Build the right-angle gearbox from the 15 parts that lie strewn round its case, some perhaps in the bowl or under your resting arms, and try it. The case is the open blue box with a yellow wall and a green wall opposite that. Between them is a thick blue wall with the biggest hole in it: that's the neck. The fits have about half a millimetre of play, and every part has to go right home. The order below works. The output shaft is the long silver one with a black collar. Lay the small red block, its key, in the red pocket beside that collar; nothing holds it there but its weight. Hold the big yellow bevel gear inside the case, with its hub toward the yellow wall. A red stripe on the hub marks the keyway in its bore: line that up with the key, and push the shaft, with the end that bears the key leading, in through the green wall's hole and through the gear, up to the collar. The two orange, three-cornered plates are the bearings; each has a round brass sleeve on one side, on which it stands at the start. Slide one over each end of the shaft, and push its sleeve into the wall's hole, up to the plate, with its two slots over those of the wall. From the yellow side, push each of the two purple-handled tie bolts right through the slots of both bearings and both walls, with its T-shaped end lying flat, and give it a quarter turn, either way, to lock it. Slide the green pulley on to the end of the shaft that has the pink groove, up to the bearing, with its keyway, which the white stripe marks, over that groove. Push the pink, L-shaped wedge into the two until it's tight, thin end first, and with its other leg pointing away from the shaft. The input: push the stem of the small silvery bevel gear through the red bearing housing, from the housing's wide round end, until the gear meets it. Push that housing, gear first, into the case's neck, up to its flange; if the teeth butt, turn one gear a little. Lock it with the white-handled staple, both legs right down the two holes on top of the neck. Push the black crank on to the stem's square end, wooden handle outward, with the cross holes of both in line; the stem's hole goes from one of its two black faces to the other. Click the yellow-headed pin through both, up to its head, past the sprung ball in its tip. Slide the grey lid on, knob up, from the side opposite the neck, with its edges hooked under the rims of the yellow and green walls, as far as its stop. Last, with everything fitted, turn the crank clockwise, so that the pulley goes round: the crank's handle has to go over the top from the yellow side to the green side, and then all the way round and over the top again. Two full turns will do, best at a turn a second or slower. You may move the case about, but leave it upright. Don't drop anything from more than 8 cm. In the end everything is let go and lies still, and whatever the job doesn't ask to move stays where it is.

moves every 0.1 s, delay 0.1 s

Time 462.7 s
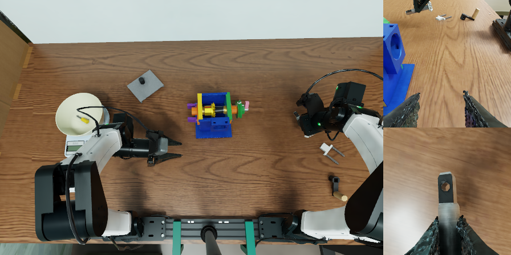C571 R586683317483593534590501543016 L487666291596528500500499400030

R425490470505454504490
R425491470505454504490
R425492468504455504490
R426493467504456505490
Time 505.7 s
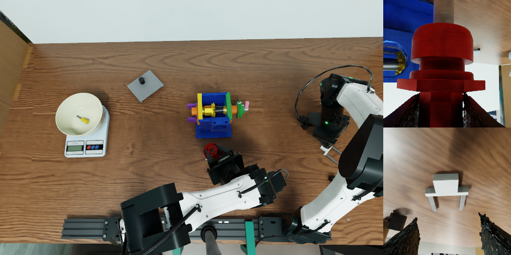C571 R615687301535587465568501573048 L511666291461554574412500453028

L499506502505502502490
L499506502505502503490
L499506502505502503490
L499505502505502502490
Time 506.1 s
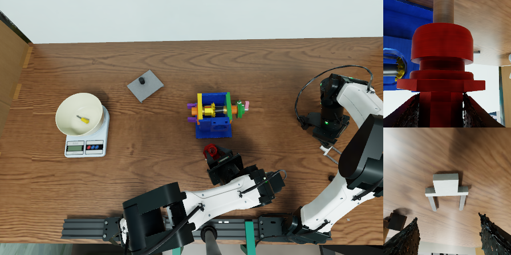C571 R615687301535587465568501573048 L511669291460554574412500453028

L499505502505502502490
L499505502505502502490
L499505502505502502490
L499505502505502502490
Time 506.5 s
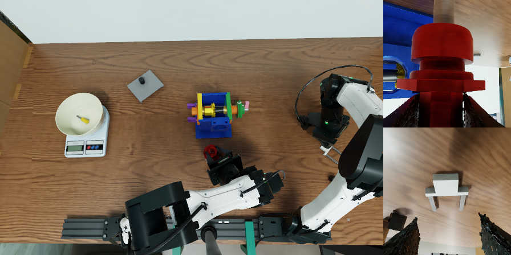C571 R615687301535587465568501573048 L511671291460554574412500453028

L499505502505502502490
L499505502505502502490
L498505502505502503490
L498506502505502503490
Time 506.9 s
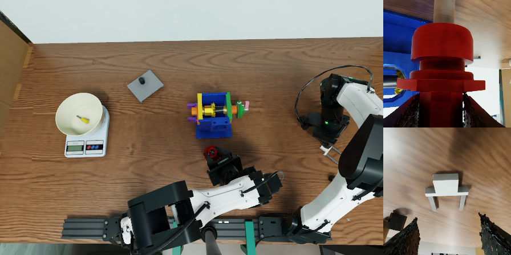C571 R615687301535587465568501573048 L511673291461554575412500453028

L499505502505502502490
L499505502505502502490
L499505502505502502490
L498505502505502502490
